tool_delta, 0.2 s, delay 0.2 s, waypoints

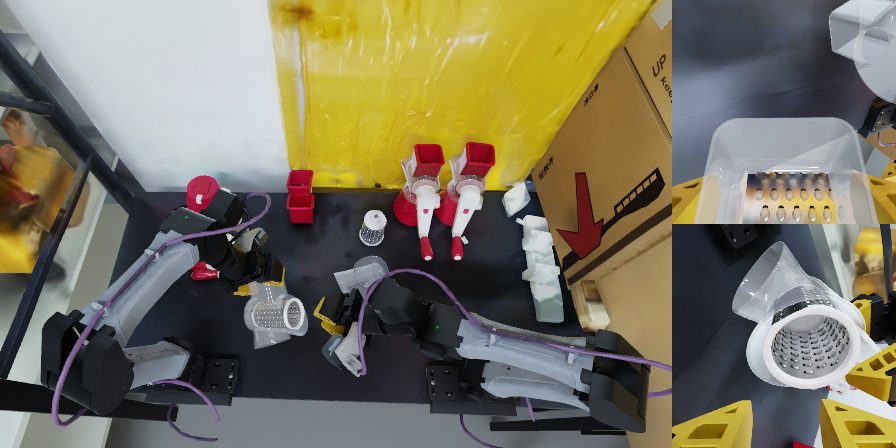R -13 790 200, -86 49 13, -40 -82 41, 29. L -133 808 276, 55 82 -16, 84 -54 9, 59. Camera 969, 1 89 46, 100 -2 0

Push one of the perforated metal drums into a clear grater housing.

R506524544498499502499 L499500500500500501461
